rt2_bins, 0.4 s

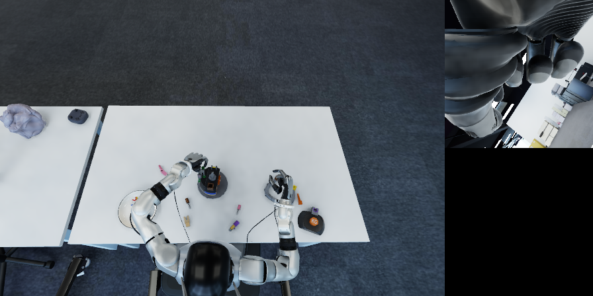R 352 -217 273, 51 84 19, 66 -52 54, 16, tips -41 79 127, -39 108 127, -32 75 77, -47 78 73, -57 81 60. L 384 71 193, -17 -47 -86, 95 -31 -2, 13, tips 15 82 129, 12 109 128, 14 81 76, 29 84 75, 42 84 66. Camera -6 -28 1121, 48 2 -88, 8 -100 2

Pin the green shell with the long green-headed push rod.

0 128 128 128 128 128 128 194 128 128 128 128 128 128 128 128 128 128 128 128 128 128 128 128 128 127 128 128 128 255 128 128 128 128 128 128 128 128 128 128 128 128 128 128 128
